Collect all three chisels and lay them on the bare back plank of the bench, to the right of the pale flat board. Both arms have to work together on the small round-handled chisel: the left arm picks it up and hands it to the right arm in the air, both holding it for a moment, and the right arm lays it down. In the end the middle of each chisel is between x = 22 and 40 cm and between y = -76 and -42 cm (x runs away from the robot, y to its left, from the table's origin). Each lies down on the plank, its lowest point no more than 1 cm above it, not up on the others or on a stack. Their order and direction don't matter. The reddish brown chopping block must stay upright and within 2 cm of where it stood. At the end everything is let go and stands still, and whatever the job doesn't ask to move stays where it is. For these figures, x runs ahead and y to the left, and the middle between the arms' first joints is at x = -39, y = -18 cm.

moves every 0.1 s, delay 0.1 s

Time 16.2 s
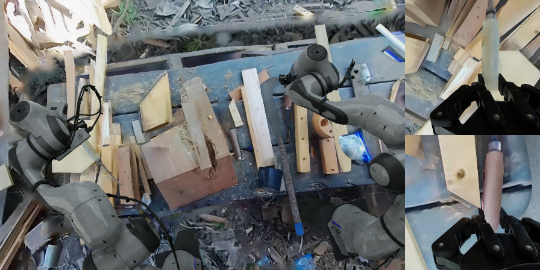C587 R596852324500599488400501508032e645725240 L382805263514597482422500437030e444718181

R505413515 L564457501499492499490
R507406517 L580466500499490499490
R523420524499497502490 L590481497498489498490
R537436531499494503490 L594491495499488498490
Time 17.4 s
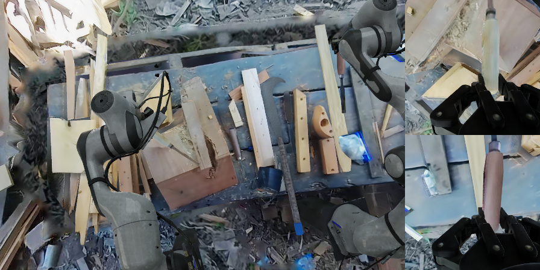C587 R643818355504599489400504498032e657732245 L455794271519597486444499417030e467701167

R535537543500491504490 L587496500501487499490
R522551535501492503490 L586496501501487499490
R506563524501493503490 L586496502502487499490
R496566516501494502490 L585496503502487499490
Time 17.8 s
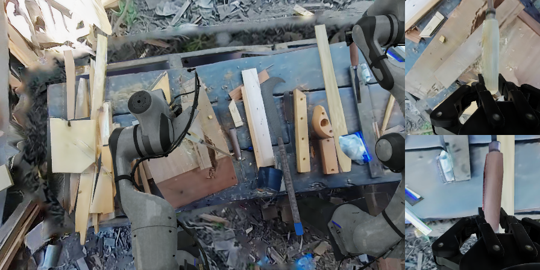C587 R655828363502599487400502495032e660747252 L478794273520597489452500412030e472699164

R492560513502494502490 L585496503501487498490
R491553512503494501490 L584496504501487498490
R492540512503494500490 L582497505501487498490
R492530511503495500490 L581498507501487499490
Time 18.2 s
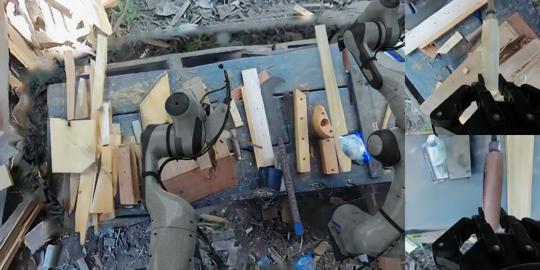C587 R655849363501599486400500494032e660760255 L507793274522597493463501407030e478699163

R493521511504495500490e493521502 L572499508500488499490
R493516511504495500490 L565499510500489499490
R494510510503495500490 L551499512500491499490
R494505509503495500490 L541499513500493499490
